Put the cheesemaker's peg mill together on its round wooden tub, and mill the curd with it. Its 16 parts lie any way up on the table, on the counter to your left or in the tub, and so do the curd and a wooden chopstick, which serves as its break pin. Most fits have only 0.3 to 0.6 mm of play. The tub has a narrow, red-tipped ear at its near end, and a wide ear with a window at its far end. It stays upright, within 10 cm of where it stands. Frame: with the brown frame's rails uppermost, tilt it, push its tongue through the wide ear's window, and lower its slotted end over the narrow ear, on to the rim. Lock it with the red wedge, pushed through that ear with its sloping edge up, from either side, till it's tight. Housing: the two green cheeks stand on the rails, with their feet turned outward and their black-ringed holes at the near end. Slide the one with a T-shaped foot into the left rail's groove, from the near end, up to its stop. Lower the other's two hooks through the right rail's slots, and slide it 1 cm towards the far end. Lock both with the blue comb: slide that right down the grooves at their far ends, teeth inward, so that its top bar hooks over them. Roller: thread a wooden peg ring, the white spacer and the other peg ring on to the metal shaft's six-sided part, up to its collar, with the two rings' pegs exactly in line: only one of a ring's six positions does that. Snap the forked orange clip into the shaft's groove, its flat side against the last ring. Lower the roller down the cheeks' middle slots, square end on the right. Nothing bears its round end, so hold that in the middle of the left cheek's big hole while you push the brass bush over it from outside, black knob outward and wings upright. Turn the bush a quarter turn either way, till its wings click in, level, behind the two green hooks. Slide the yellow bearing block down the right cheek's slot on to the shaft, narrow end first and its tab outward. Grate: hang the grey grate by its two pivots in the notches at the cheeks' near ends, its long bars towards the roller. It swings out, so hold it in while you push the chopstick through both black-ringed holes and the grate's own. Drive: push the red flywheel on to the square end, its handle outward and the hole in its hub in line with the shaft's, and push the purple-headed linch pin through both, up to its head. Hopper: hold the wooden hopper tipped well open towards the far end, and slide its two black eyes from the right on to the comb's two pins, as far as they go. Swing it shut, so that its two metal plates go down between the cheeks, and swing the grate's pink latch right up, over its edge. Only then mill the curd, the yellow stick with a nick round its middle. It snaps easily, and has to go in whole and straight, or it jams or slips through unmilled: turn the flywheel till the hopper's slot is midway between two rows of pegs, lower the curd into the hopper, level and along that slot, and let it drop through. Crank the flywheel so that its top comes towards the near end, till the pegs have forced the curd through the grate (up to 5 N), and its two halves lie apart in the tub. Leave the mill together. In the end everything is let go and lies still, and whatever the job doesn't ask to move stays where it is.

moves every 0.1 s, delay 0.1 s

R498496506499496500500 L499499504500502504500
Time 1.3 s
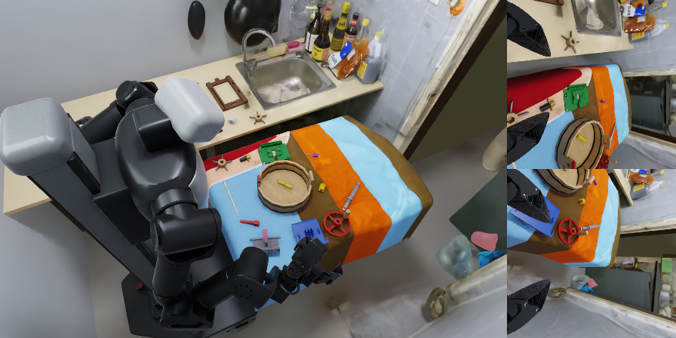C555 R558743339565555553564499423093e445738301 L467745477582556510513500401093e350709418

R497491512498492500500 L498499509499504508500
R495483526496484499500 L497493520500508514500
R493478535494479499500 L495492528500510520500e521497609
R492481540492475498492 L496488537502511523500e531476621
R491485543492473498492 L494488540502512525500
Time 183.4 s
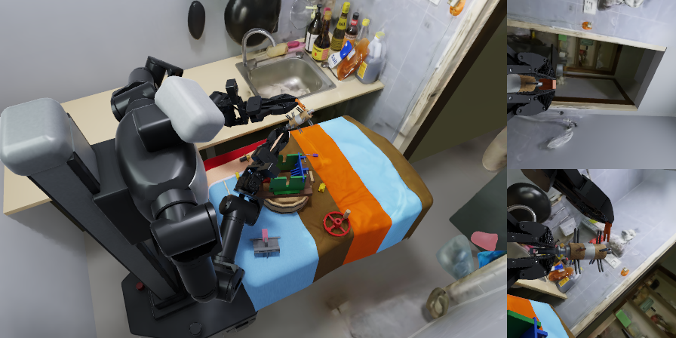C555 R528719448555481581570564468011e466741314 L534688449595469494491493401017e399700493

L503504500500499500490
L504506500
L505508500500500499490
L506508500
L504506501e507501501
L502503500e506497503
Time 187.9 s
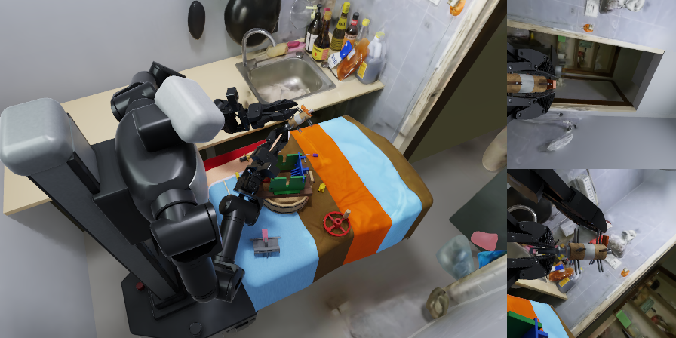C555 R527719448555481581570564468011e466741314 L533694449594467496493492401025e400701492

L460520507504495520506e474428520
L462528506504495523509
L465533505503494523507
L468537503502493522510
L469537502501493521507
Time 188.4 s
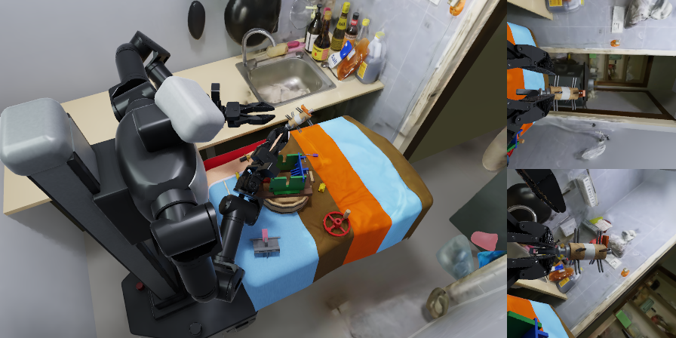C555 R527719448555481581570564468011e466741314 L514707454600500505505496400034e389675498

L471539502499492520510
L472539502498492520507
L470545501497491522510
L468549501496490523507
L468553499494489523505
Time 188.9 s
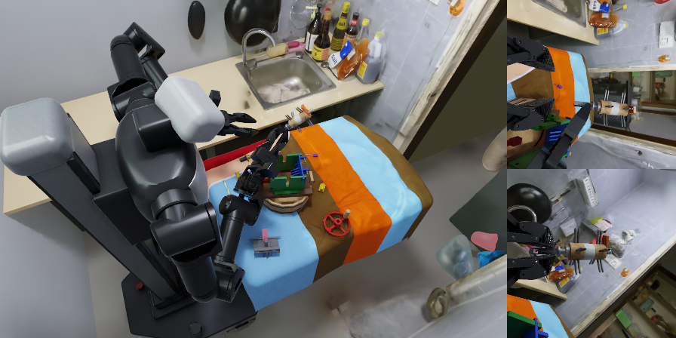C555 R527719448555481581570564468011e466741314 L499729456590538520523499403047e387669498

L470553498493489523500
L472553497492490522500
L475551498492490521500
L478551500493491519500
L482548500494493517500
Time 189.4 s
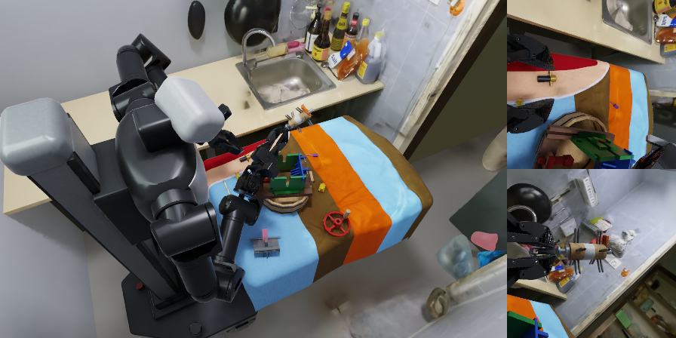C555 R527719448555481581570564468011e466741314 L483759456561574528542499409050e390679498

L486536501496494513500
L492523501497496508500e510509500
L497511501498498503500e507501502
L500504502
L501500501
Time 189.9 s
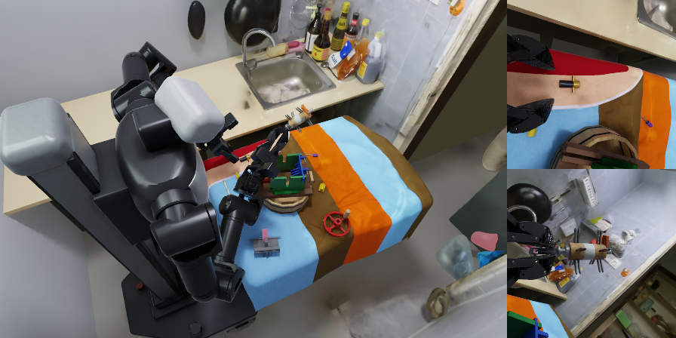C555 R527719448555481581570564468011e466741314 L477772455545585526549501413050e393686497

hold
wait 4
L503506502500500500494
L506512504500500500494
L509518506500500500491
L511521507499500500493
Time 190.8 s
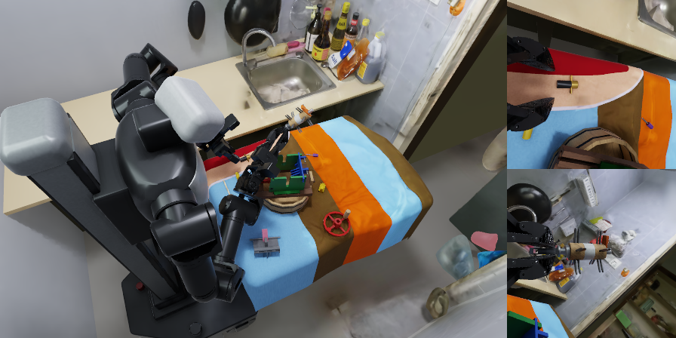C555 R527719448555481581570564468011e466741314 L479776457546585526549501413045e394688497

L510519507499500500495
L507515506
L506513504
L506512503
L505509503
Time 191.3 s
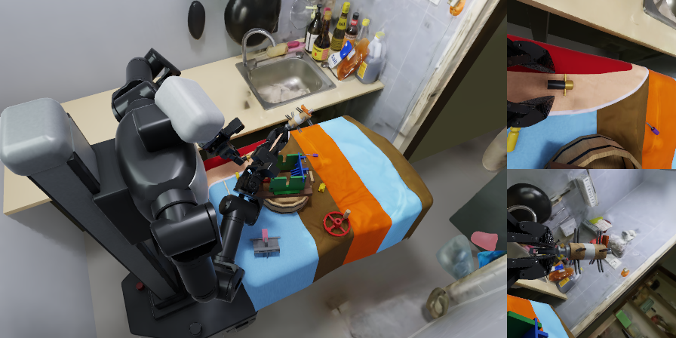C555 R527719448555481581570564468011e466741314 L484784459546585525549500413040e397692496

L504507502
L503504501
L501502500
L500500500500500500461
L500500500500500500461
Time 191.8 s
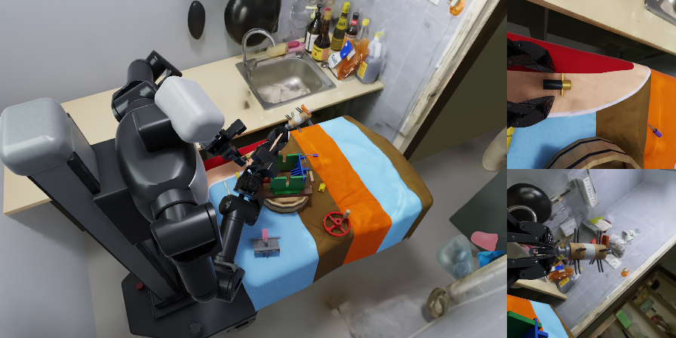C555 R527719448555481581570564468011e466741314 L485786460546585526549500413035e398694496

L500500500500501500470
L500500500500501500483
L500500500501500500483
L500500501501500500483
hold
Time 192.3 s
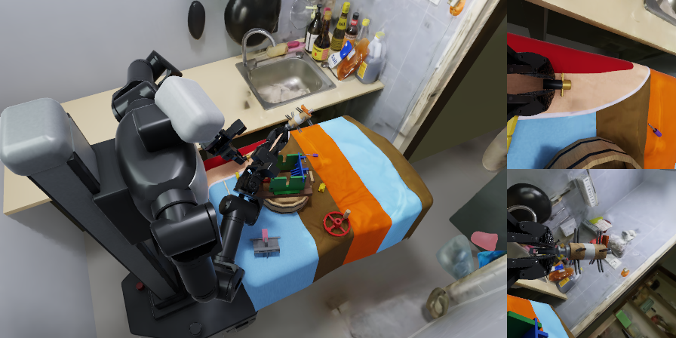C555 R527719448555481581570564468011e467741313 L485786460546585526549500413018e398694496

hold
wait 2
R500501496497496501490 L499494500
R500502492494493501490 L499488500
R503501483490488501490 L500476498
R502501479487482502490 L500467498501501499490
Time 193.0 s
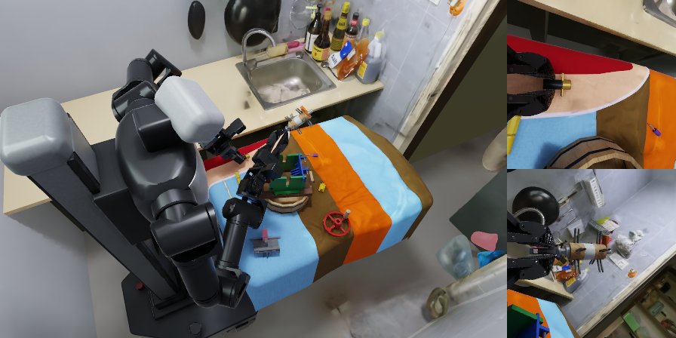C555 R527721447548488587571563469011e472739307 L484783460545586526549501413018e397693496

R506499473485480501490 L507463497507507495490
R506497473485479501490 L514463497513513492490
R506498472484479501490 L517467494517517490490
R508498472484479501490 L519471495518518489490
R509499472484479501490 L517477493518518490490
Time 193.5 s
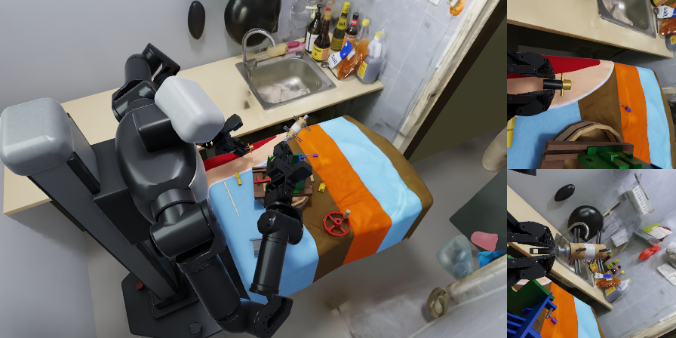C555 R525725434511517598577561481011e496722288 L490766460560573532532515406018e396688497

R511500472483479501490 L518479493518518490490
R511500473484479501490 L518481492518518491490
R511499475485480502490e537469522 L517483494519518491490
R510501476484481502490e534472529 L518485494518518490490
R508499479485481503490 L516488494518518491490
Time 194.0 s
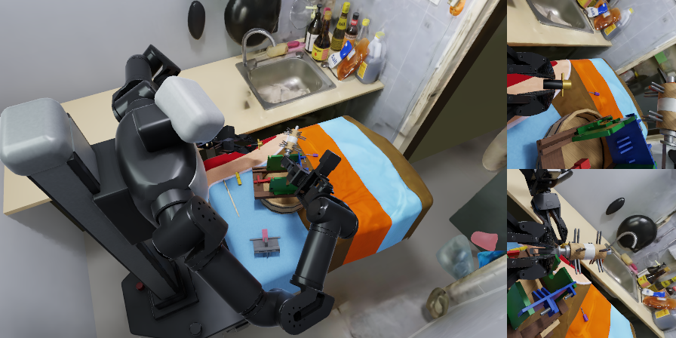C555 R526728419471545584579561494011e516703291 L500755457583548530506544411018e396689497

R507499479486482503490 L515491496519517491490
R506501479486482502490 L516492496519517491490
R505502479486482502490 L516495497519517491490
R504503481486483502490e519454527 L516496498519517491490
R503509486489489501490e512465517 L516498498518517491490
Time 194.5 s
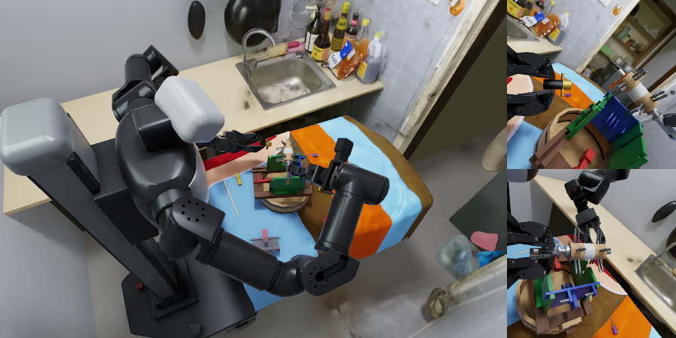C555 R528729408443561556576565506011e529688306 L509750454597523512491573432018e395689497

R504515489493494500490 L516499498518517491490
R501517494496497501490 L516501499518516491490
R500516498 L516502498518516491490
R500511499 L516503498517516491490
R500509497 L516504499517515491490
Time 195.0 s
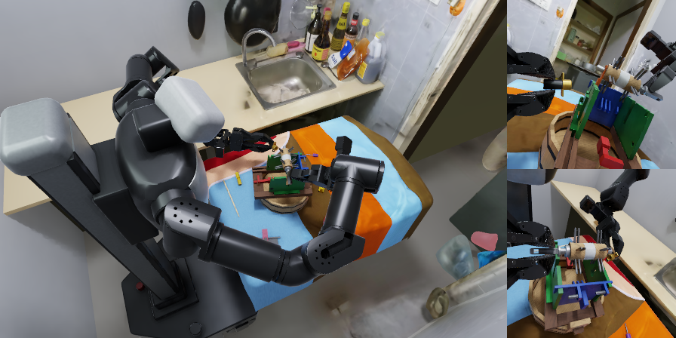C555 R528734405438564546575566508011e532680311 L517749452599506486489593464018e397690497

R501507498e501494498 L517506499517515491490
R501506498e501492498 L517508498517515491490e522507501
R503505498 L516510497515513493490e523507500
R503504498 L514510495512511494490
R503504498 L509507491507507496490
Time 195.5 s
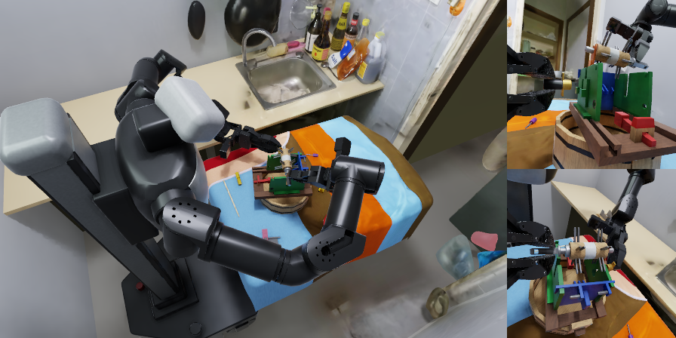C555 R528735405438564545574567508011e532678311 L525752450592500461497600494018e405694497

R502504498 L506505488503503498490
R502504498 L502502490
R502504499 L501501496
R502504499
R502503498e500496498
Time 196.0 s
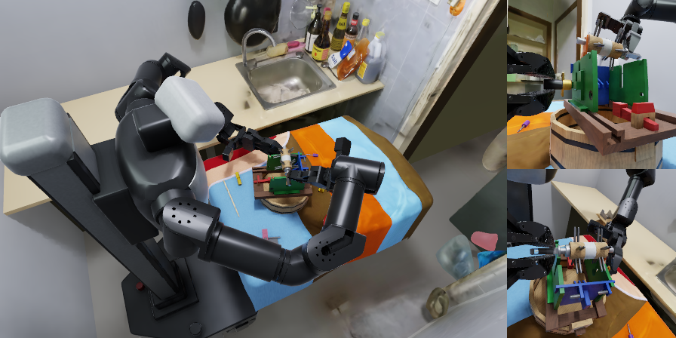C555 R528735405438564545574567508011e532678311 L527754447590500457500600499018e409696496

R502503498e500496498
R502503498
R502503499
R502503499
R502503499
R502503499
R502503499
R502503499
R502502499
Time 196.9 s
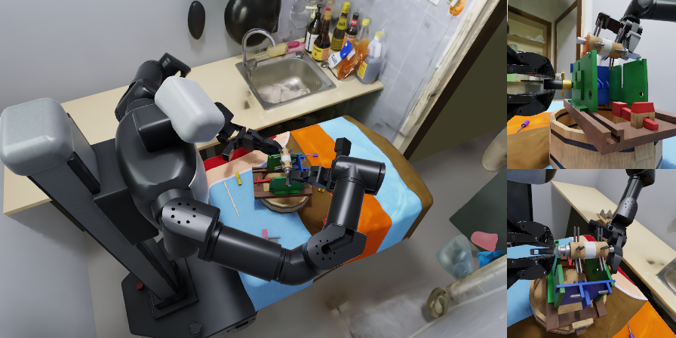C555 R528735404438564545574567507011e532677311 L527754447590500457500600499018e409696496

R501502499
R501501499
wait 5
R501503499497500500490
R502506498494499500490
R501504500495499501490
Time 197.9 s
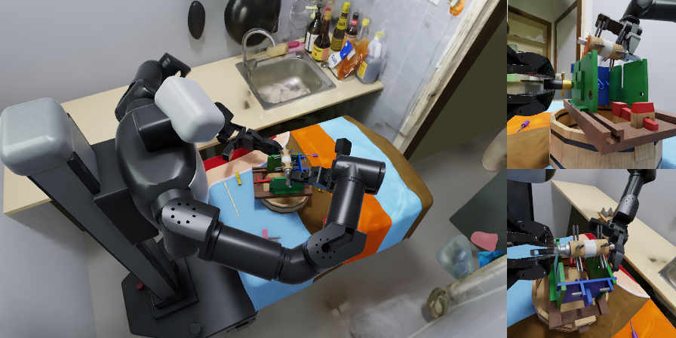C555 R528736404438566543574567505012e532677312 L527754447590500457500600499018e409696496

R500504500496499501490
R499505500496499501490
R499505500496499500490
R499502500e501492504
Re501493500
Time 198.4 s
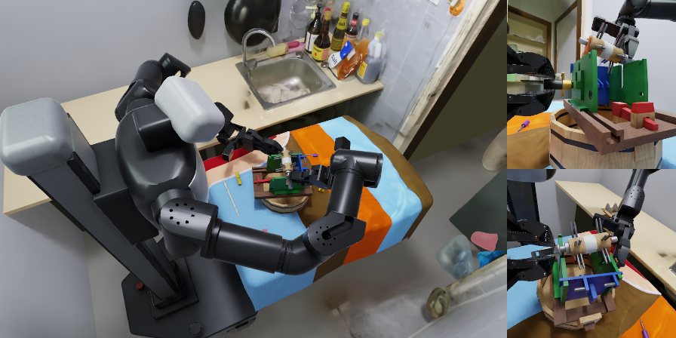C555 R529739404437568538574567501014e533675317 L527754447590500457500600499018e409696496

hold
hold
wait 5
R499499500498498500490
R499499499496496500490
R499501500497497500490
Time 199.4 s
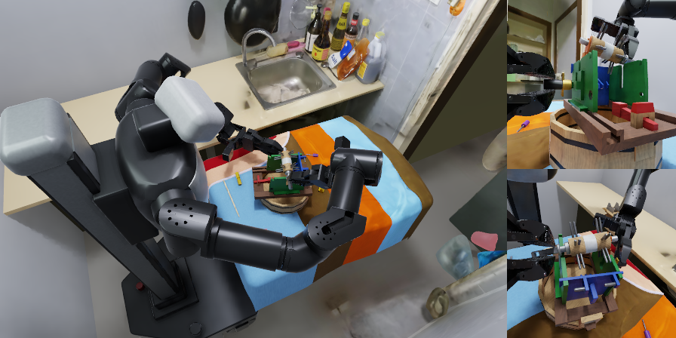C555 R529739403437569535574567501014e533673318 L527754447590500457500600499018e409696496

R499503500498498500490
R500504499
R500504500
R500504499e500494500
R500505499e500494500
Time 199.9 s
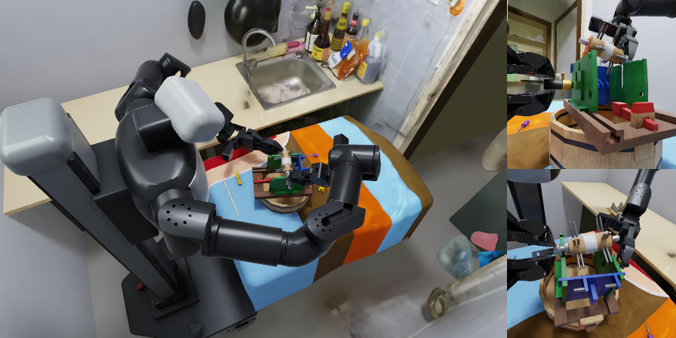C555 R529739403436570532574567501014e533672321 L527754447590500457500600499018e409696496

R501505499
R501505499
R501506499
R501507499
R500507499
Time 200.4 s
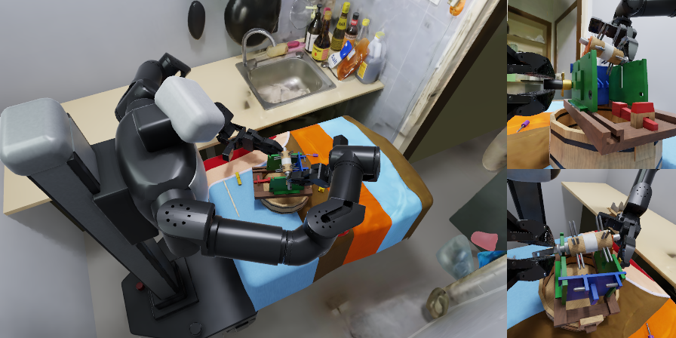C555 R528740403435569532574568502014e534670321 L527754447590500457500600499018e409696496

R500508499
R500509499
R499508499
R499506500e500497500
R499504500e500496501
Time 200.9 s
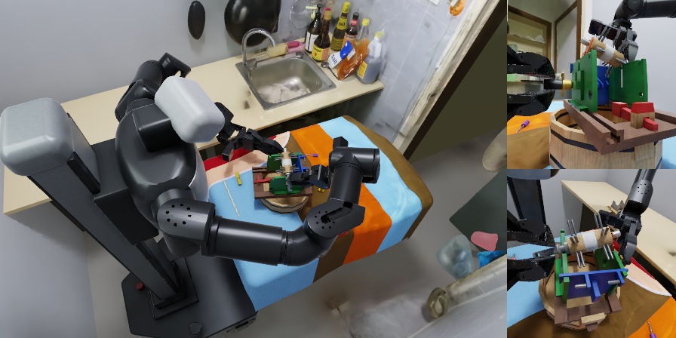C555 R529742403436569532574568501015e534671321 L527754447590500457500600499018e409696496

R500504500
R499504500
R499503500
R499503500
R499504500
R499504500
R499503500
R499503500
R499504500
R499504500
R499503500
R500506500
R500508500
R500508500
R500507500
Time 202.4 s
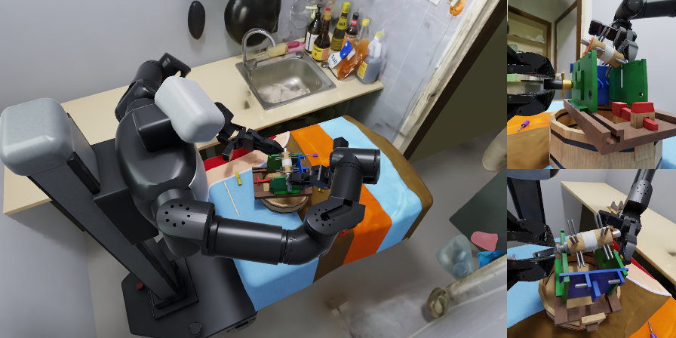C555 R529742403435569532573568501015e534669322 L527754447590500457500600499018e409696496

R500507500
R500507500
R500507500
R500507500
R500507500
R500507500
R500507500
R500507500
R500507500
R500507500
R500507500
R500507500e500489503
R500507500e500474507
R500508499e499467511
R501508497e497466514
R501508497e495467517
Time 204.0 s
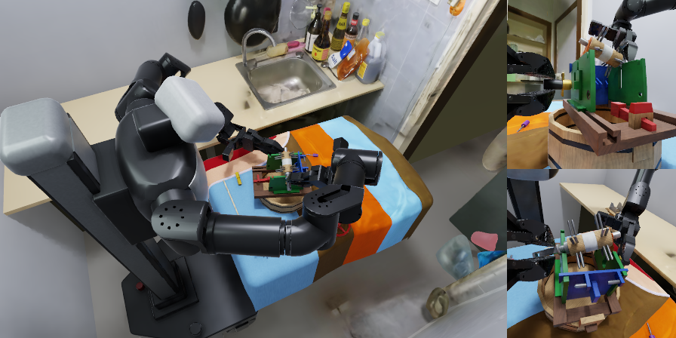C555 R528742404435568533573569502015e533661324 L527754447590500457500600499018e409696496

R501508497e495475516
R501508496
R501507497
R501507497
R501507497
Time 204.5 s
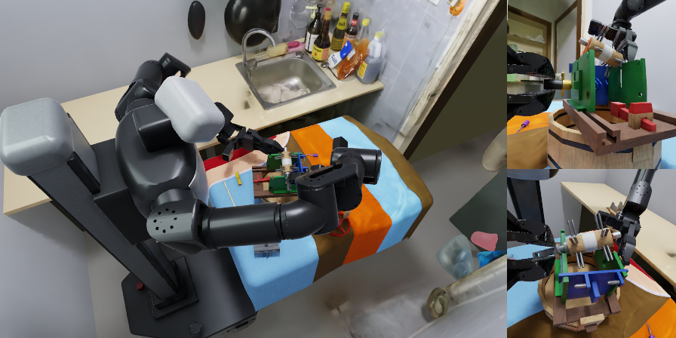C555 R528742404435569533573568502015e532651330 L527754447590500457500600499018e409696496

R501507497
R501507497
R501507497
R501507497
R501507497
R501507497
R501507497
R501507497
R501507497
R501507498496498499490
R501506498494496499490
R502504499490492498490
R503502500487489497490
R504500501486488497490
R504499502486489497490
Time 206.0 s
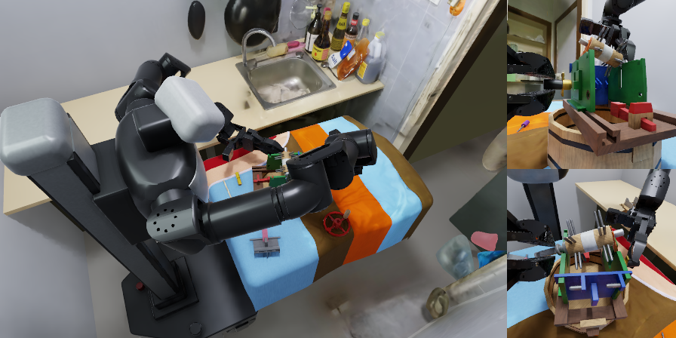C555 R528742404433573513574568501015e529652343 L527754447590500457500600499018e409696496

R504498503486489498490
R502498504487488498490e489531533
R500499505487488498490
R495499505493491497490e499529507
R493500506497494499490e499515504
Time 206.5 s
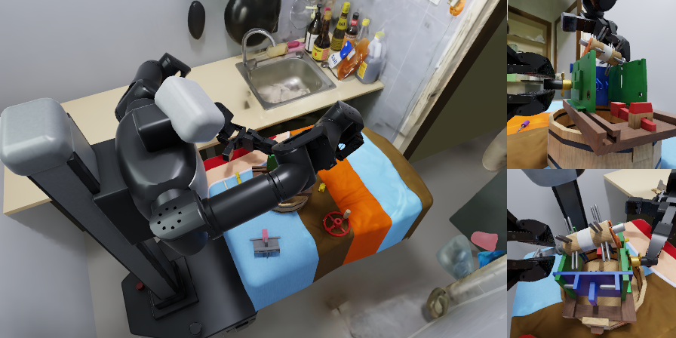C555 R531740403437576485577564500015e524659359 L527754447590500457500600499018e409696496

R492500505
R493500503
R494500504
R494500504
R494499503
R494499503
R494499503
R495499503
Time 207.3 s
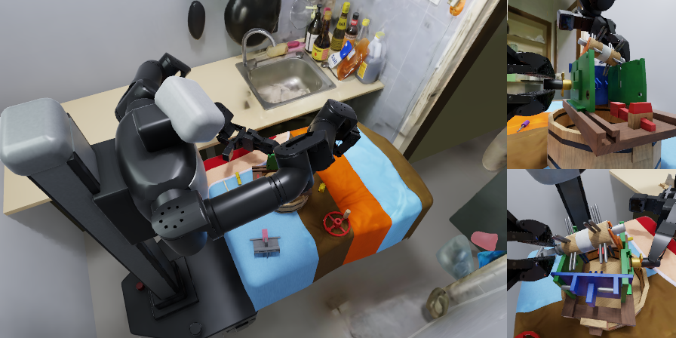C555 R531740403440577479579562502015e524663359 L527754447590500457500600499018e409696496

R495499503
R495499503
R494499503
R494499503
R495499503
R495499503503498500490
R495499503505496499490
R495498504507494498490
R495498504508493497490
R495498503509493496490
R496498502509493496490
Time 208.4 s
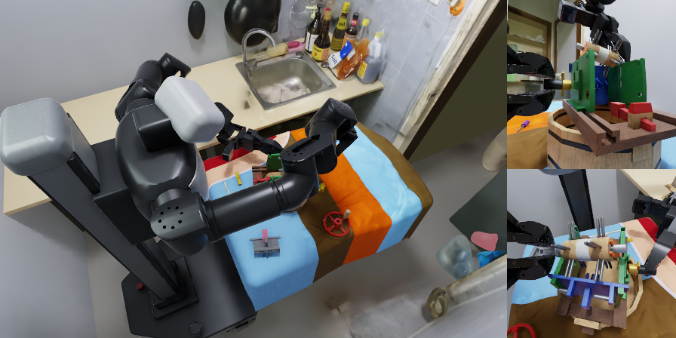C555 R531741403445582483581557514011e526660354 L527754447590500457500600499018e409696496

R496498502508494497490
R495497502507494498490
R495497503504496500490e501493495
R495497503e499494501
R497497502
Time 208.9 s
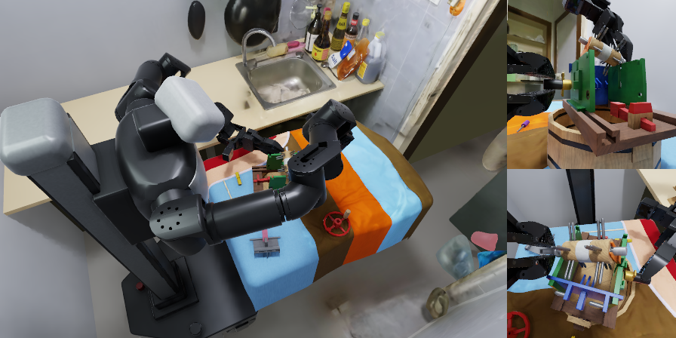C555 R531741403451586487582551526011e529657346 L527754447590500457500600499018e409696496

R497497503
R497497503
R497497503
R497497503
R497497503
R497497502
R497497502
R497498502
R497498502
R497498502
R497498502
R497498502
R497498502
R497498502
R497498502
R497498502504502502509
R497499502507504503500
R496499502510506504500
R496501501511506504500
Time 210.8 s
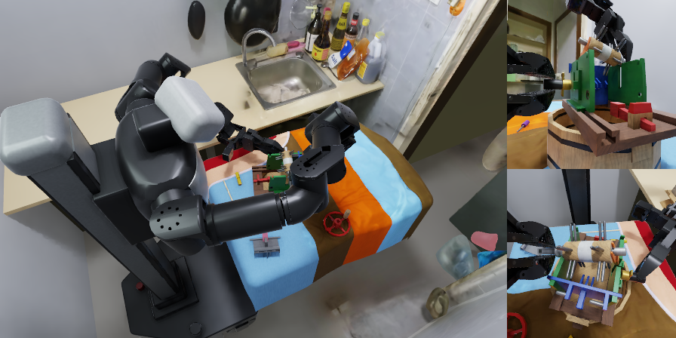C555 R531741404449586494582550526011e530657341 L527754447590500457500600499018e409696496

R496501501511506504500
R496501500511506504500
R496500500512506505500
R496500500512507505500
R496501500511507505500
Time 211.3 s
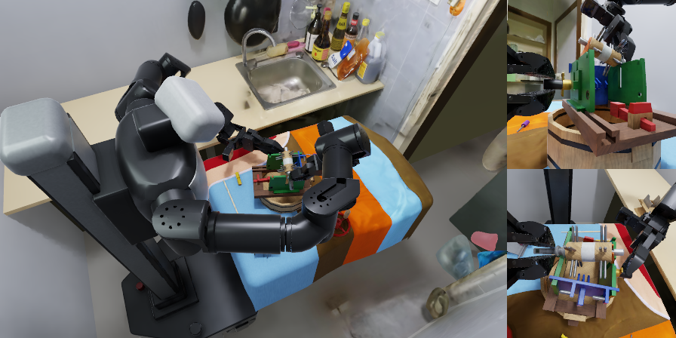C555 R530741404445581518583550526011e533662325 L527754447590500457500600499018e409696496

R496501499511506504500
R496501499512506504500
R497501499512507505500
R497501499511507505500
R497501499511507504500
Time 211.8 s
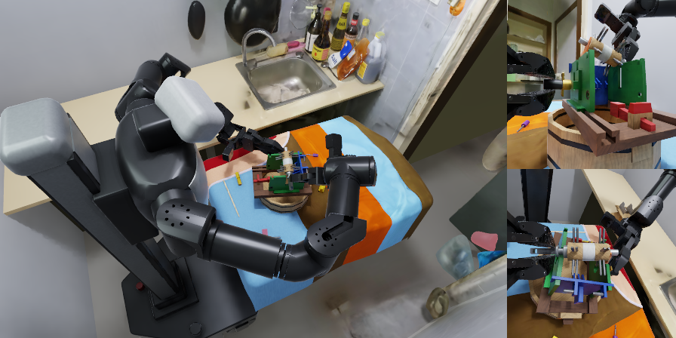C555 R530741405443571541582550526011e532670309 L527754447590500457500600499018e409696496

R497502498509505504500
R497502498508504504500
R497502499504503502500
R497502498
R497501499
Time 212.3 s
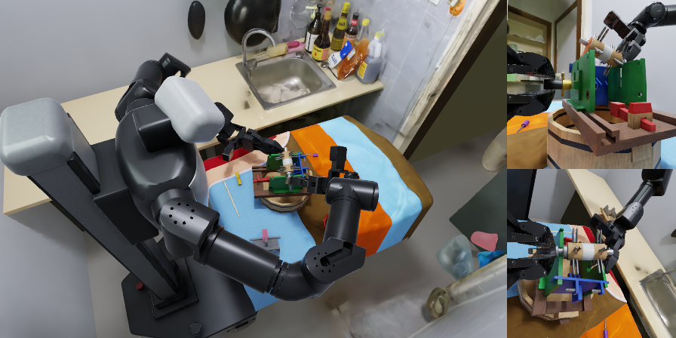C555 R530740405444563555582550526011e530675300 L527754447590500457500600499018e409696496

R497502499
R497502499
R497502499
R497502499
R497502499
R497501498
R497501499
R498501499
hold
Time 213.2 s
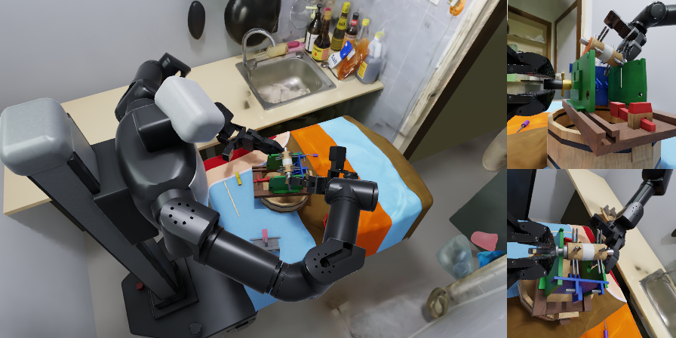C555 R530740405445563555583550526011e530675300 L527754447590500457500600499018e409696496

hold
hold
hold
hold
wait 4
R501500500500500500490
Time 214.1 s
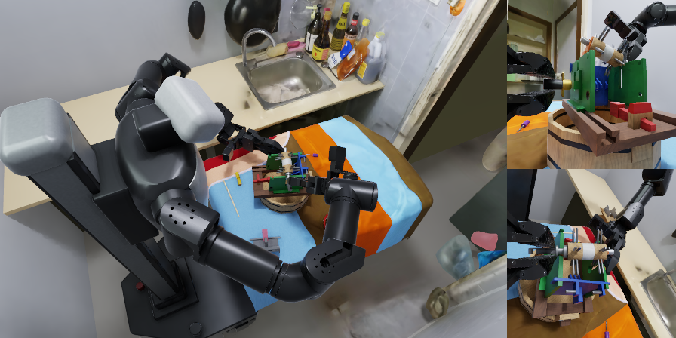C555 R529741405444563554582551526011e530675300 L527754447590500457500600499018e409696496

hold
hold
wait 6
R500500500500500500514
R500500500500500500506
R500500500500500500505
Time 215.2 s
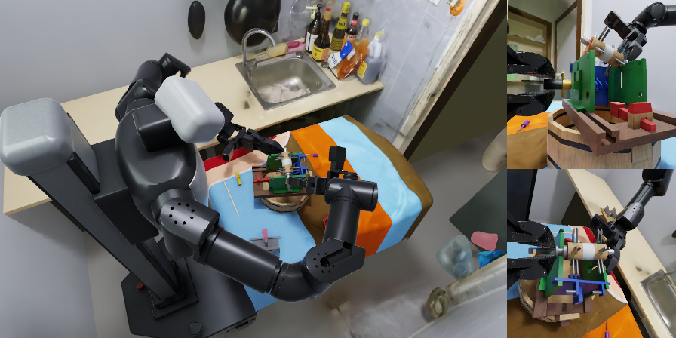C555 R529741405444563554582551526012e530675300 L527754447590500457500600499018e409696496

hold
hold
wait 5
R499500501502501500500
R497501501503502500500
R496502500502502500500
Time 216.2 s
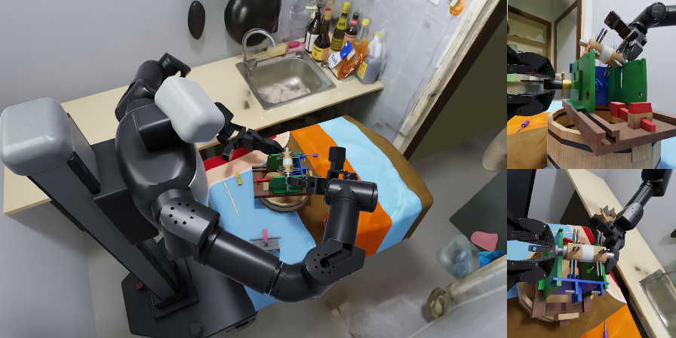C555 R529741405445562556582550526017e530675299 L527754447590500457500600499018e409696496

R496502500502502500500
R495501501503502500500
R494502501503502501500
R495501500
R497500500
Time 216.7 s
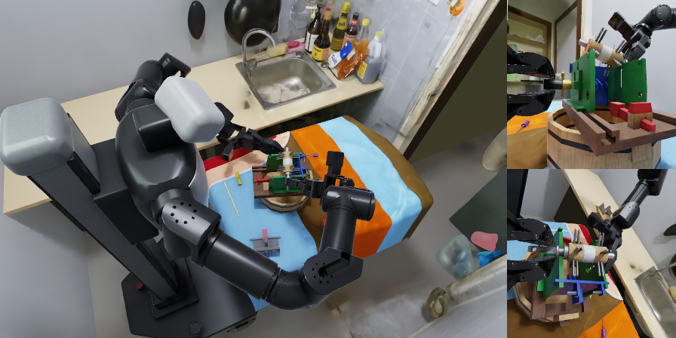C555 R528742405447560560583549525017e528677295 L527754447590500457500600499018e409696496

R500499500501500500484
R499499500501500500484
R499499500500500500489
R499498501500500500490
R499498501500499500490
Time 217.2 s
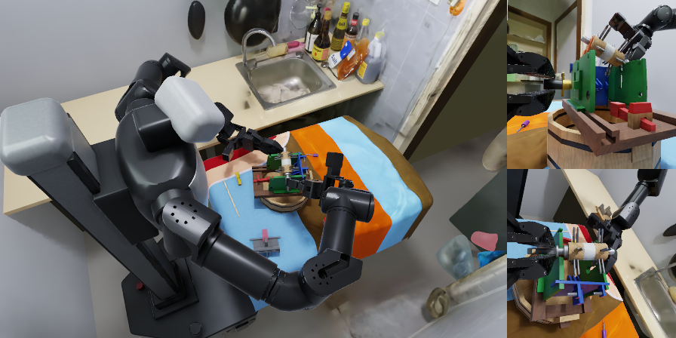C555 R528742405447559561583549525011e528677295 L527754447590500457500600499018e409696496

R499498501500499500490
hold
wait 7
R498495501
R497490502
R499488500498499501490
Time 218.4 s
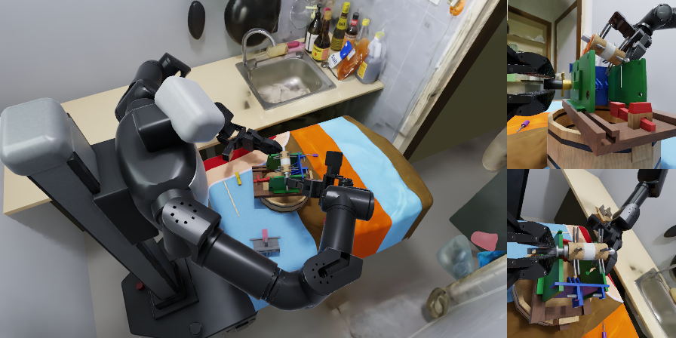C555 R527741405446559560583550525011e528677296 L527754447590500457500600499018e409696496

R501488498495499502490
R503492499489500504490
R503494500485500505490
R503494501483500506490
R503494501483500506490
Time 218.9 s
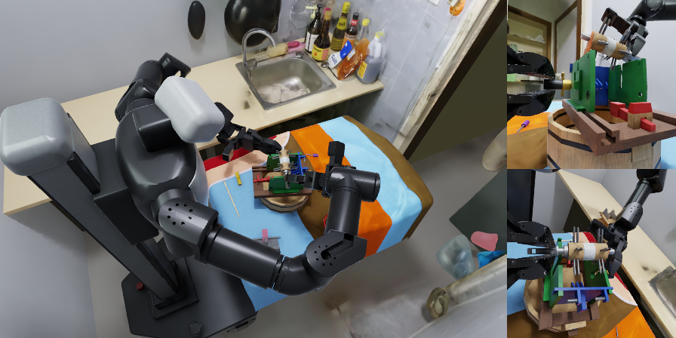C555 R526737404440565548578560517011e531672304 L527754447590500457500600499018e409696496

R503497504488500504490
R503500506492500502490
R503502503495501501490
R502502501
R502501500
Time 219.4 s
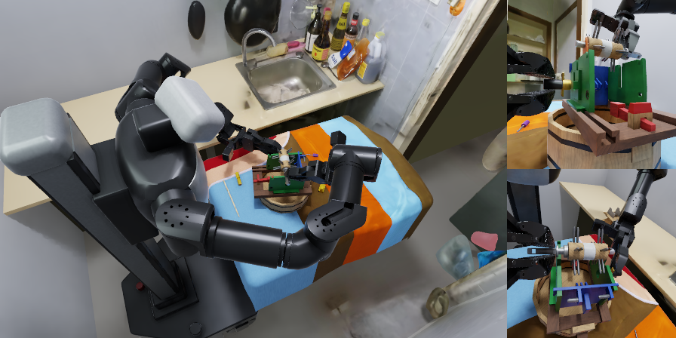C555 R526736406436568536575566506011e534667318 L527754447590500457500600499018e409696496

R502501499
R502501499
R502501499
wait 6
R501502500
R503504499
R503504498
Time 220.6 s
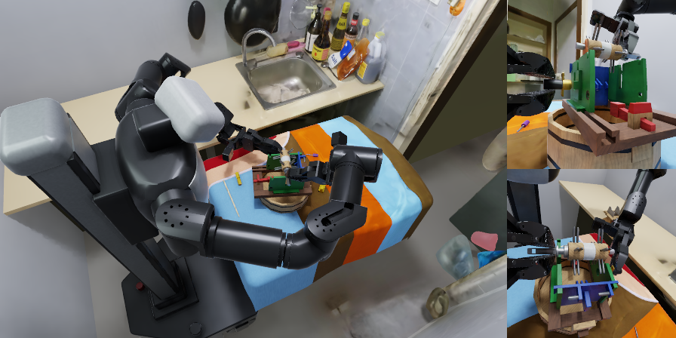C555 R527736405437568537575566506011e534667318 L527754447590500457500600499018e409696496

R501505498
R500506499
R499505499
R498503499
R498502500
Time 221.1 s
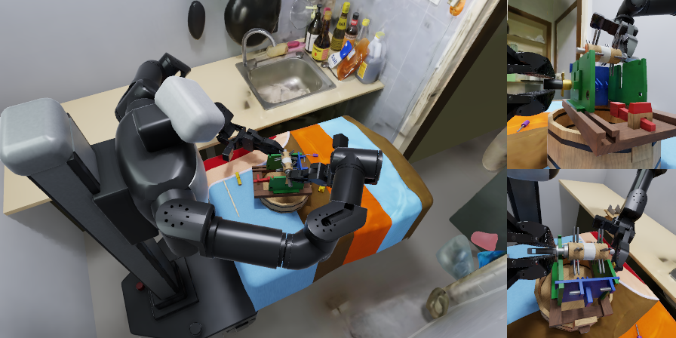C555 R528738405437568537575566506011e534668318 L527754447590500457500600499018e409696496

R498501500
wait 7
R499502500499500500490
R499504500
R500505500
R501505500
R501505500
